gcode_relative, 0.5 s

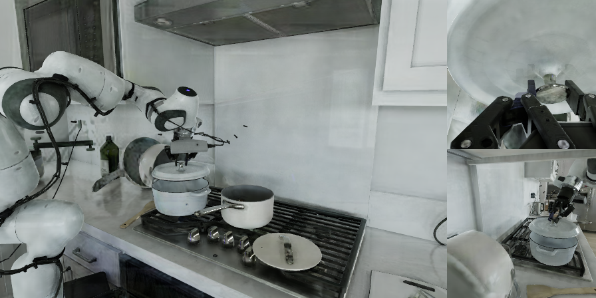R 512 203 240, 15 51 -85, -96 27 -1, 36. Camera 72 -816 489, 53 83 -17, 84 -54 0

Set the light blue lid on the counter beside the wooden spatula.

G91 G1 X-2.8 Y-0.9 Z-0.3 A0.0 B0.0 C0.0 S0.2
